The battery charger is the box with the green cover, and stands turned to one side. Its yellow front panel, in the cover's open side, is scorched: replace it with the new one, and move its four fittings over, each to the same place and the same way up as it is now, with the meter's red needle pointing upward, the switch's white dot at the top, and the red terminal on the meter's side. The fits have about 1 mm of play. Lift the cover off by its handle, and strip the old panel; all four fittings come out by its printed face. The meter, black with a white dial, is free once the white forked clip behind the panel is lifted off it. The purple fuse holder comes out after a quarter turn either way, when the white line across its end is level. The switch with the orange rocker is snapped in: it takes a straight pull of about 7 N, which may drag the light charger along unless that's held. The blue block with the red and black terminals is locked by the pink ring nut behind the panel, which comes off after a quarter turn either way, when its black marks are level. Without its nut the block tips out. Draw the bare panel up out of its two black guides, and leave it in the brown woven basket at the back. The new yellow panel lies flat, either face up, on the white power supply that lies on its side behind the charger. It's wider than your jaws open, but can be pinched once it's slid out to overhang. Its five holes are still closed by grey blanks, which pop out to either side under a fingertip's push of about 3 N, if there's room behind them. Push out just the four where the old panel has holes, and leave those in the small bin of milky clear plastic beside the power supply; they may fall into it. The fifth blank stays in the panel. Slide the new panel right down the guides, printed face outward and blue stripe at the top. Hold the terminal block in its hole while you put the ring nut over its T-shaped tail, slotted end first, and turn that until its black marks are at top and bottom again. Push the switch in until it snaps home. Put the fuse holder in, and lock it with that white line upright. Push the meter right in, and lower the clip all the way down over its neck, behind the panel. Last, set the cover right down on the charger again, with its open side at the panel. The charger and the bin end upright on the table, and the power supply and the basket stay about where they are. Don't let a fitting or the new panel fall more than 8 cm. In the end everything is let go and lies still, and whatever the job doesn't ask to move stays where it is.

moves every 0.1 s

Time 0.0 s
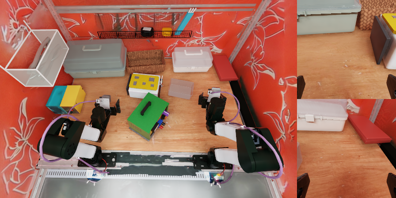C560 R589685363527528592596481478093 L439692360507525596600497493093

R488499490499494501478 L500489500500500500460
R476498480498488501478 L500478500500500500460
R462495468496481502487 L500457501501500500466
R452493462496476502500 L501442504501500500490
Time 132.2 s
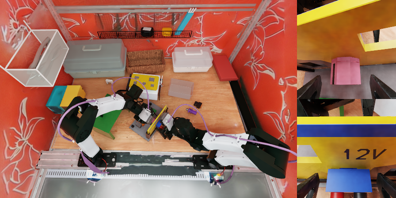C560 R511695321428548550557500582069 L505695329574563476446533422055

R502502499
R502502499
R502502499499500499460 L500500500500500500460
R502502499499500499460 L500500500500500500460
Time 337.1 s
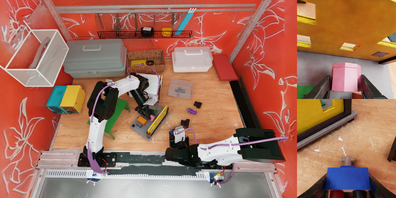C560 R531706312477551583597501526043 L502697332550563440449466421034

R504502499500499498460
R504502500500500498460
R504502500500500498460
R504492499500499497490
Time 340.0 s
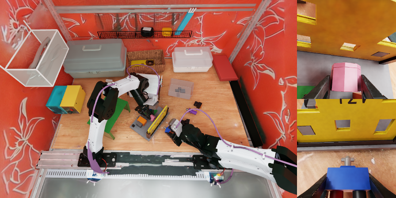C560 R523699313435557550561500579043 L502697332550563440449466421034

R489482503504497506490
R489482503504497506490
R489482503504497506490
R489482503504497506490
R489482503504497506490
R500500500500500500490
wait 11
R494493501501498502490
R488487503502497504490
R484483505503496505490
R481477508505496507490
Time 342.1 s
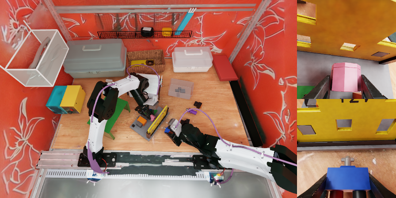C560 R522699313434557549560500580043 L502697332550563440449466421034

R483477508505497507490
R487479506505498507490
R493486505503499505490
R497491503502500503490
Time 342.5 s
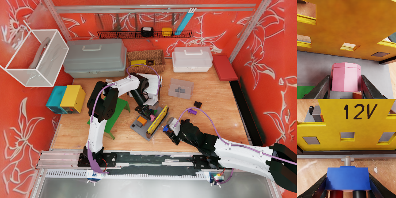C560 R520697314432555549559500581043 L502697332550563440449466421034

R497491503502500503490
R497491503502500503490
R497492503502500503490
R497492503502500502490
R497492503502500502490
R497492503502500503490
R497492503502500503490
R497492503502499503490
R497492503502500503490
R497492503502500503490
R496492502502500503490
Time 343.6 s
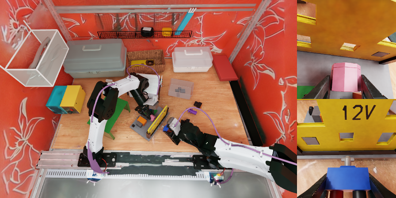C560 R520697315432554549559500581043 L502697332550563440449466421034

R496492502502500502490
R496492502502499503490
R495490502502499504490
R493488501503498504490
R491488504503498504490
R489489505503498504490
R486489507503499504490
R485488509503499504490
R484485510503499505490
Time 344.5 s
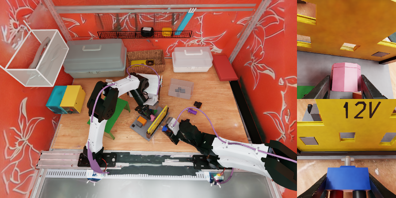C560 R519698315433556549559500581044 L502697332550563440449466421034

R483483510504499506490
R486484509504499506490
R489485507504499505490
R491485505503499505490
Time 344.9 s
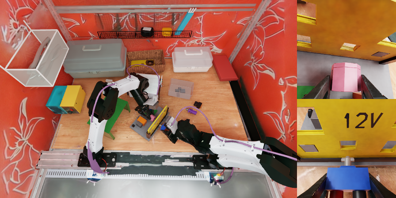C560 R517697316432554549559500581044 L502697332550563440449466421034

R492486505503499504490
R492486505503499504490
R493487504503499504490
R493488504503499504490
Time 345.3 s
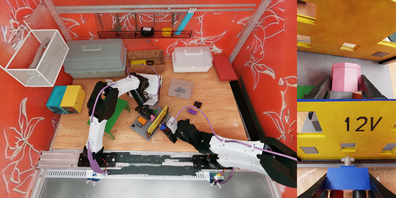C560 R517697317432554549559500581044 L502697332550563440449466421034

R493488504503499504490
R493488504503499504490
R494489504502499504490
R494489504502499504490
R494490503502499503490
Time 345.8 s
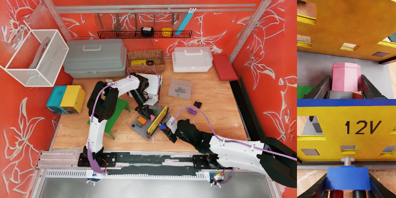C560 R517696317431553549558500581044 L502697332550563440449466421034

R495491503502500503490
R495491503502500502490
R495492503
R495492503
R496493502
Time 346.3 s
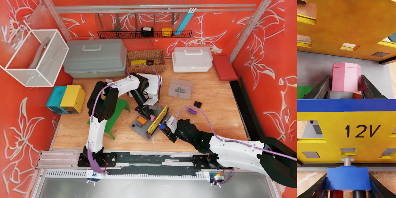C560 R516695317431552550558500581044 L502697332550563440449466421034

R496493501
R496494501
R496494501
R496494502
R496494502
R496494502
R496494501
R496494501
R496494501
R497494501
R497494501
R497494501
R497495501
R497495501
R497495501
R497495501
R498495502
R497495502
R498495501
R497496500
R498496500
R498496501
R498496501
R498498502
R497499503
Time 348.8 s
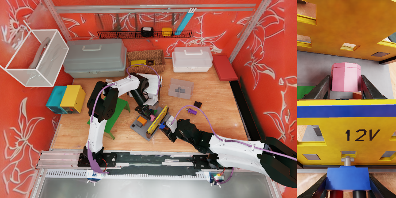C560 R516695318430552550558500581044 L502697332550563440449466421034

R495499505501499502490
R493499506502499503490
R492496508503500504490
R491495508503500505490
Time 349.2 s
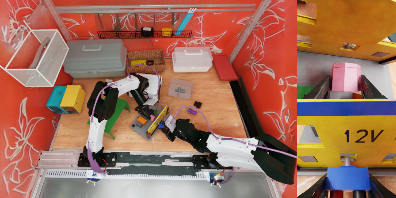C560 R514696319430551550558500581044 L502697332550563440449466421034

R493494506503500504490
R495494505502500503490
R497494503502500503490
R498495503
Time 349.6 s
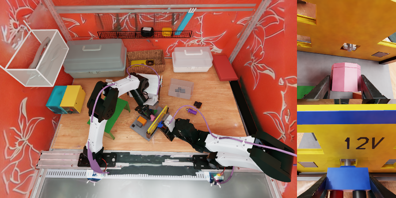C560 R513696320429549551558500581044 L502697332550563440449466421034

R498496503
R499498502
R500498502
R500498502
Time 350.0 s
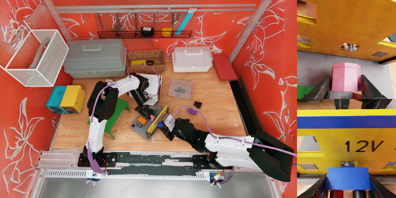C560 R513695320429548551558500581044 L502697332550563440449466421034

R500498502
R500498501
R500498502
R500498501
R500498501
R500498501
R500498502
R499498502 L502499499
R498498502500499501490 L503498499501501500490
R497498503 L505497499
R496497504 L505497500502501499490
R494497505500499501490 L505497499
R493496506 L505498498501502500490
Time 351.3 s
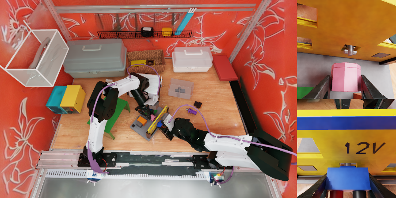C560 R512696320429549550558501582044 L502696332550563441448467421034

R494496505 L504498498
R496495504 L504498499
R497494503 L502499499
R497494503 L501499499
R497494503
R497494503
R497494503
R497494503 L501500498
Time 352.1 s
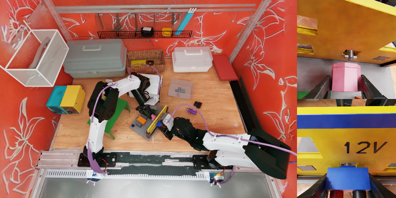C560 R512696321429550549558501582044 L503696332550563441447468421034

R497494503 L501500498
R497494503 L500500498
R497494502
R497495502
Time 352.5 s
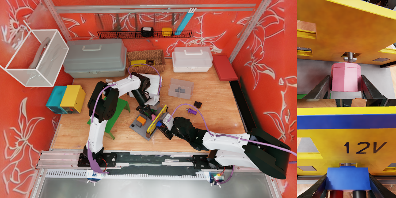C560 R511696321429550549557501582044 L503696332550563441447468421034

R498495502
R498495501
R498495501
R498495501
R498495501
R498495501
R498495501
R498495501
R498495501
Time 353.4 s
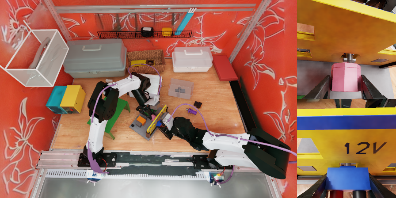C560 R511696321429550549557501582044 L503696331549563440447468422034

R498496501
R499496501
R499497501
hold
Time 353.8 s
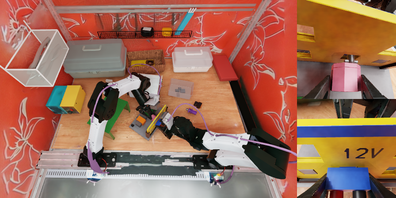C560 R510694322428548550557501582044 L503696331549563440447468422034

R501502499
R501501499
R501502499
R501501499
R501501499
R501502499
R501502499
R501502499
R501502499
R502504499499500498490 L500501499
R502506499 L499501498498500501490
R501505499498500498490 L499501497
R499505500 L498502497497500501490
R499504500 L498502497
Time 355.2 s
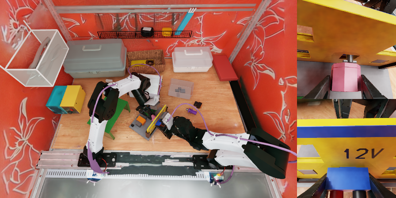C560 R510695322428548550557501582044 L503696331549563440447467422034

R500504500 L499502498
R501504499 L499501498
R501503499
R501503499
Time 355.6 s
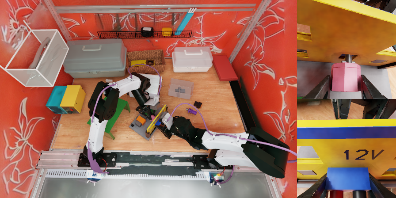C560 R510695322428548550557501582044 L503696331548563439447466422034

R501503499
R501503499
R501504499
R501503499
R501503499
R501503499
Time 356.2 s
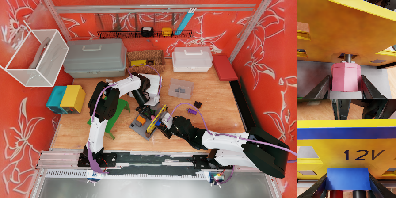C560 R510695322428549550557501582044 L503696331548563439448465422034

R501504499
R501503499
R501503499 L502499498
R501503499 L503499497500501499490
R501503499 L504499496
R501503499 L506499495500502499490
R501503499 L507498493
R501503499 L508498493501503499490
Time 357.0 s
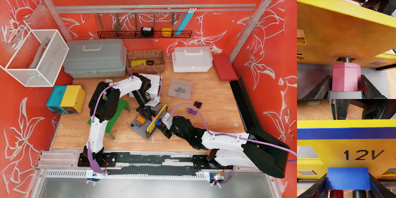C560 R510695322428549550557501582044 L503696329547563438446464423034

R501503499 L508498494501503499490
R501503499 L507498495
R501503499 L505498497
R502503499 L504498498
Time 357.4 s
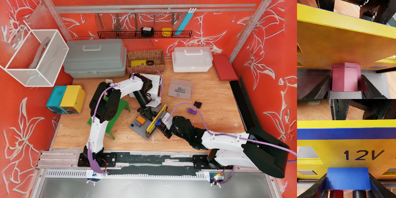C560 R510695322428549549557501582044 L504696328546563438445465424034

R501503499 L504498498
R501503499 L504498498
R501503499 L504498498
R501503499 L504498498
R501503499 L504498498
R502503499 L504498498
R501503499 L504498498
R501503499 L504498498
R501503499 L503498498
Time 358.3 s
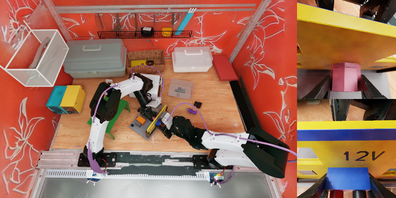C560 R510695322428549549557501582044 L504696328545564438445465424034

R501502499 L503498498
R501502499 L503498498
R501502499 L503498498
R501503499 L503499498
R501502499 L503499499
R501502499 L503499499
R501502499 L503498499
R501503499 L503498499
R501502499 L502498499506498492490
R501502499 L502498499511496486490
R501502499 L501498499517495481490
R501502499 L501497500519495480490
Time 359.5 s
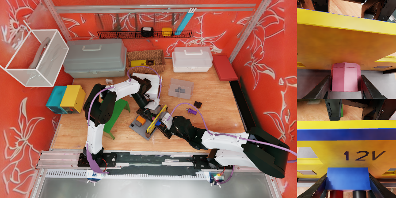C560 R510695322428549549557501582044 L505696328553566447444481419034

R501502499 L501497500519498479490
R501502499 L501497500520500478490
R501502499 L501497500521501478490
R501502499 L501497499522501478490
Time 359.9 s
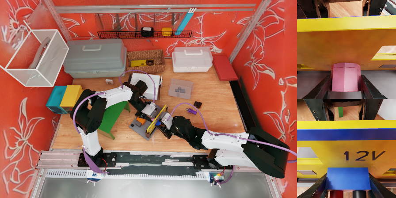C560 R510695322428549549557501582044 L505696328565566462444508418034

R501502499 L501497499523502478490
R501502499 L501496499523502478490
R501502499 L500496499522503479490
R501502499 L500496498521503479490
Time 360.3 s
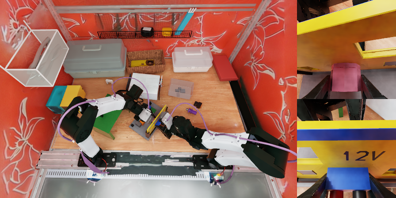C560 R510695322428549549557501582044 L505695328575562477447535423034

R501502499 L500496499515503484490
R501502499 L500495498509503488490
R501502499 L501497500502502493490
R501502500 L501498500499501496490
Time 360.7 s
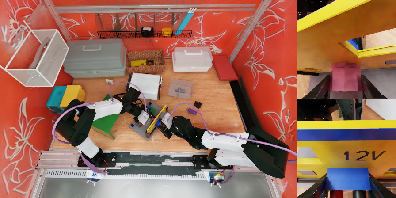C560 R510695322428549549557501582044 L505695328579559481449545427034

R501502500 L501498500499501496490
R501502500 L501498500499501496490
R501502499 L501498500499501496490
R501502499 L501498500499501496490
R501502500 L501498500499501496490
R501502500 L501498500499501496490
R501502499 L501498500499501496490
R501502499 L501498500499501496490
R501502500 L501498500500501497490
R501502500 L501498500500501497490
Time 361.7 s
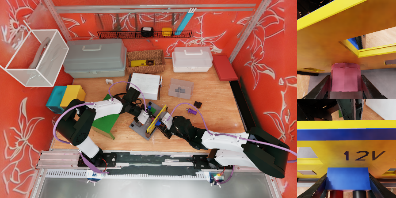C560 R510695322428549549557501582044 L505695328579558480449544426034

R501502500 L501498500
R501502499 L501498500
R501502499 L501498499
R501502499 L501498500501501498517
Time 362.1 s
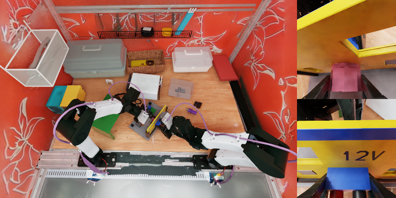C560 R510695322428549549557501582044 L505695328579557480449544426034

R501502500 L501498500501501498517
R501502499 L501498499501501498517
R501502499 L498503504502498501500
R501502499 L495507508503496504500
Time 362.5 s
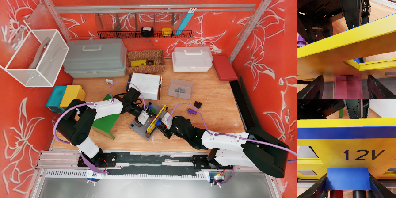C560 R510695322428549549557501582044 L506693326582553476449546427050

R502502499 L495507507503497504500
R502502499 L495507507503497504500
R501502499 L491504509502497505500
R501502499 L488500510500498507500
R501502499 L483501514499497511500
R502502499 L480501517497497516500
R502502499 L479503517493496519500
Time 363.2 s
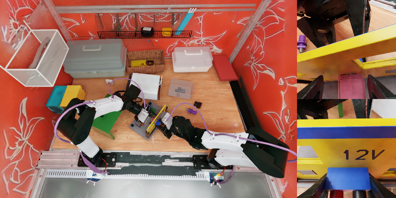C560 R510695322428549549557501582044 L506690328580554473447542427050

R502502499 L477505515489496523500
R501502499 L478508512483495526500
R501502499 L478509510479494528500
R501502499 L479511507477494530500
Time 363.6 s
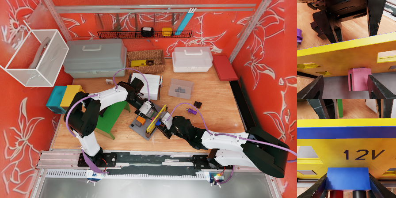C560 R510695322428549549557501582044 L506688331574557464443523421050

R502502499 L480513504475494532500
R502502499 L481512503474493533500
R501502499 L481512501474493534500
R501502499 L478512499481495529500
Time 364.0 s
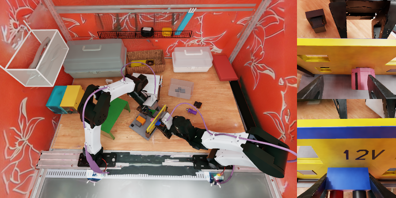C560 R510695322428549549557501582044 L508690334566558452445494417050

R501502499 L476510497489496524500
R501502499 L475507497495498519500
R502502499 L477505500498498515500
R502502500 L479506502500499514500
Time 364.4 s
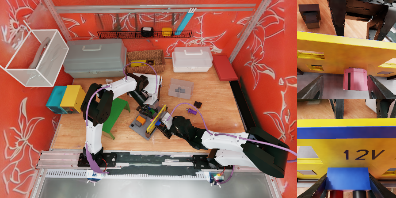C560 R510695322428549549557501582044 L506690332563558447447482417050

R502502500 L480506504502499513500
R501502499 L482506503502500513500
R501502499 L482506504502500512500
R502502499 L482506504503500512500
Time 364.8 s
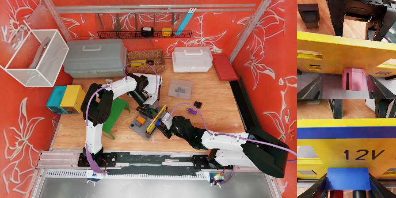C560 R510695322428549549557501582044 L506690332562558447447481417050

R502502499 L481506505503500512500
R502502499 L482506505503500512500
R501502499 L482506505503500512500
R501502499 L482506505503500512500
R501502499 L482507505503500512500
R502502500 L482507505503500512500
R502502500 L483507504503500511500
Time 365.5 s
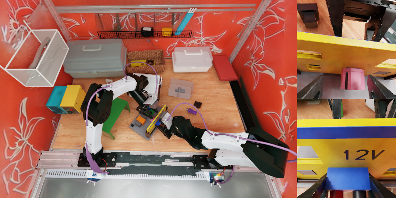C560 R510695322428549549557501582044 L506690332562558447447480417050

R502502499 L484508504503500511500
R501502499 L484508505503500511500
R501502499 L484507504503500511500
R501502499 L484508505504500511500
R502502499 L484508505504500511500
R502502500 L484508505504500510500
R502502500 L484507505504500510500
R501501499 L484507505504500510500
R501502499 L485507505504501510500
R501502499 L485510503503501510500
R501502499 L486514501500502511500
R502502499 L486516499499503511500
R502502500 L486516500499503511500
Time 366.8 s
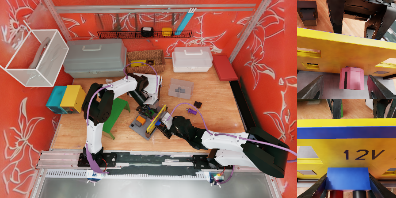C560 R510695322428549549557501582044 L506691331560558445448477418050

R502502500 L486513500501503510500
R501502499 L486509501502502509500
R501502499 L487507502503503509500
R501502499 L486507503503502509500
